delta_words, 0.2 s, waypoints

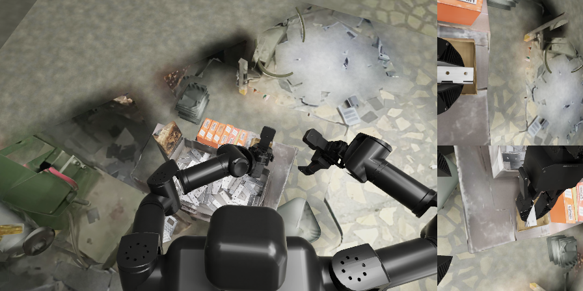R 320 1176 402, -36 91 22, 51 -1 86, 91. L 179 1264 478, 23 81 55, 92 0 -39, 23. Camera 1310, -1 93 36, 100 1 0

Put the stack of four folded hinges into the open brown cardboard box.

R right 0 tipaway 0 close 1 L left 1 down 4 away 4 tipnear 2 tipleft 1 close 6
